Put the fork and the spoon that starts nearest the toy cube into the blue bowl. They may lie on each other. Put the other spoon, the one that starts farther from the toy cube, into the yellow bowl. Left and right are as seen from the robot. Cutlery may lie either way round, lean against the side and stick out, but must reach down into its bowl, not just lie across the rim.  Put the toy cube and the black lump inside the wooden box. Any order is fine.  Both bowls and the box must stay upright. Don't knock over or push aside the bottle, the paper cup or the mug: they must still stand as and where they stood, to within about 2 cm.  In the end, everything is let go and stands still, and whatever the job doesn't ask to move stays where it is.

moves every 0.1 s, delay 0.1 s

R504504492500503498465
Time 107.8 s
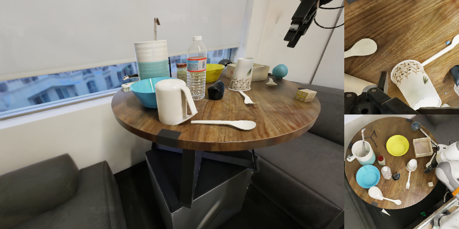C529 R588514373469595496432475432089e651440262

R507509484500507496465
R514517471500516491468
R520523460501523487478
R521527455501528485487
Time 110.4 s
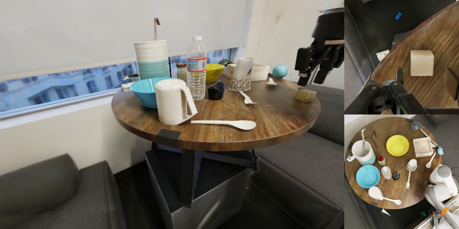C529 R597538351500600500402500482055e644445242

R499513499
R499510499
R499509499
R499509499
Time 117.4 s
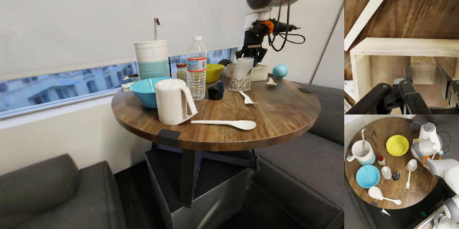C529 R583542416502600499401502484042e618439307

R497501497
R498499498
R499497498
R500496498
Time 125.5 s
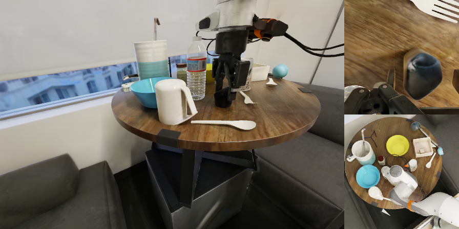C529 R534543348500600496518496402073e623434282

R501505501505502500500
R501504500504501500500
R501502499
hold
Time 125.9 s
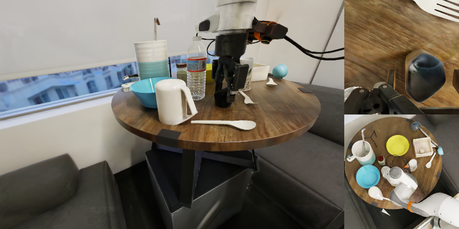C529 R534545349500600499517499401073e623434282

R502498500
R502497501
R502498501
R502498500
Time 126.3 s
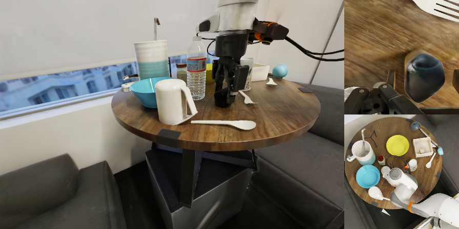C529 R534545349500600500516500401073e623434281

hold
hold
hold
R500501500499500499460
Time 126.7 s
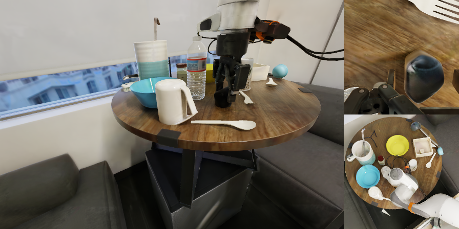C529 R534544349500600501516501401073e624434281

R500501500499500499460
R500501500499500499460
R500501500499500499460
R500501500499500499460
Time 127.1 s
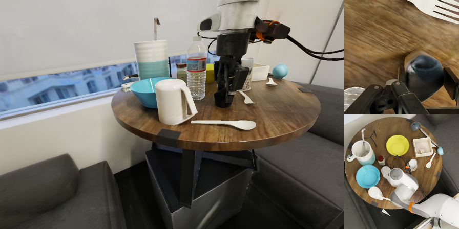C529 R534544349500600501516501401047e624434281

R500501500499500499460
R500501500499500499460
R500501500499500499460
hold
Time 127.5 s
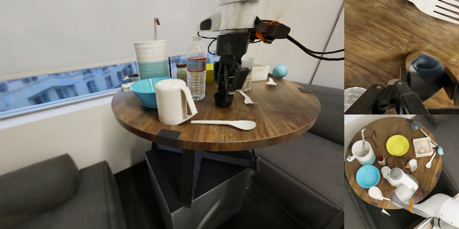C529 R534544349500600501516501401047e623434281

hold
hold
hold
R499494500
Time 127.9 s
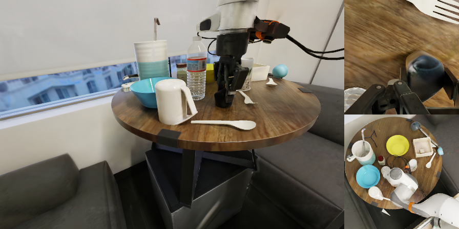C529 R534544349501600500516500401047e623434281

R499487500
R499472500
R497458502
R497451503502500502490
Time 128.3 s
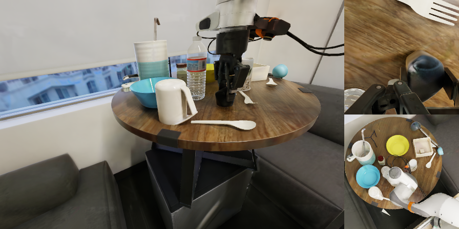C529 R535542348503600498516498401047e623434281

R498450502502500503490
R499463501502500503490
R499476500502500503490
R498487499502500503490
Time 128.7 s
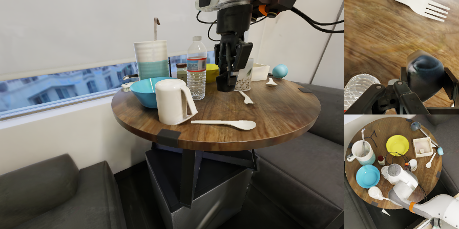C529 R535531349503600499516498401047e626434279

R498492499
R498493499
R498493499
R498493499
R498495499
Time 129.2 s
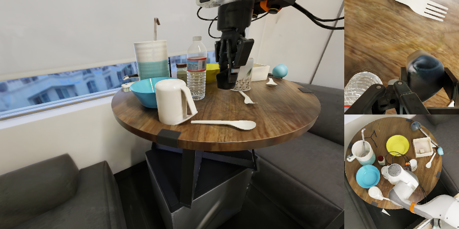C529 R535529349502600500516499401047e627434278

R499497499
hold
R499502499
R499503499
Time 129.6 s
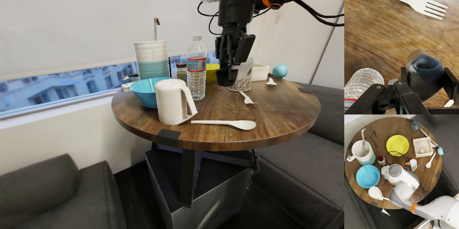C529 R534528349501600501516500401047e627434277

R499503499
R499503500
hold
hold
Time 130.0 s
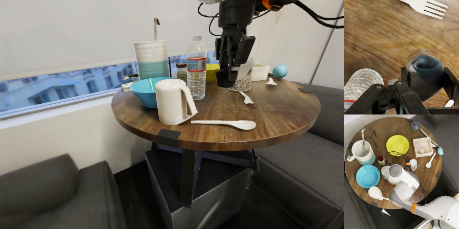C529 R534529349500600500516500401047e628434277

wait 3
R504490503500502500490
R508481506500505500490
R522466517500512499490
R535454527499519499490
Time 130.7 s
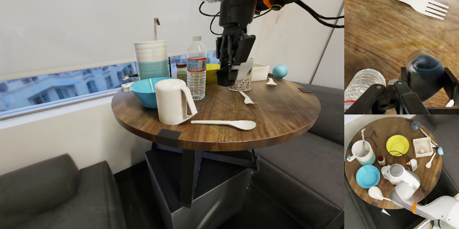C529 R535527350499600501513501401047e628434276

R546448539499527498490
R553448547499531498490
R553456552499534498490
R552464555499535497490
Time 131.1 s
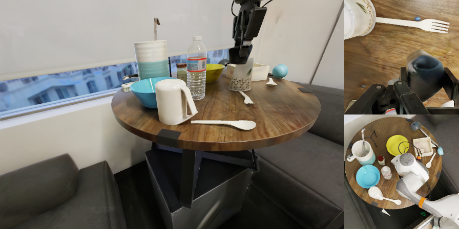C529 R549512363497600500484500401047e632434274

R548475557499536496490
R545482559499536495490
R541491562498536495490
R539497565498536495490
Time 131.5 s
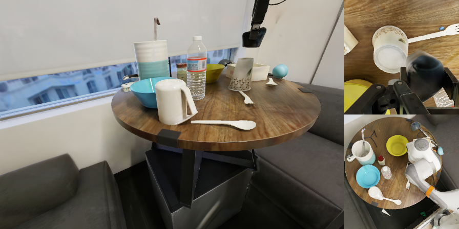C529 R562505377496600501454499411047e632434276

R536506567497536495490
R535512568497537495490
R531520569497537495490
R529527571498537495490
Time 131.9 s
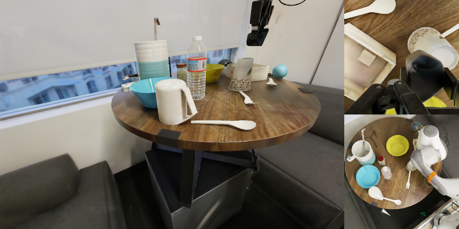C529 R574508396496600500423497437047e627435286

R525536570499535495490
R523542568499534496490
R519546561499531496490
R516547554499528496490
